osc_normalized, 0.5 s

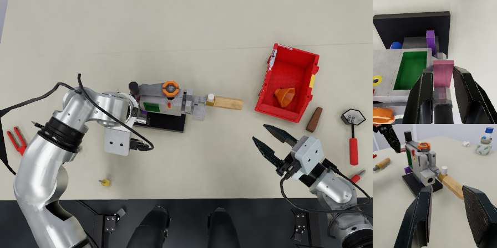R 298 -146 185, 61 78 -12, 79 -62 0, 31. L 341 129 136, 28 -1 -96, 11 99 2, 19. Camera 137 -6 823, 26 2 -97, 8 -100 0

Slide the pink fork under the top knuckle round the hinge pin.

[0.000, 0.000, 0.000, 0.000, 0.000, 0.000, 0.25, 0.028, -0.001, 0.001, 0.001, 0.001, -0.001, 0.85]
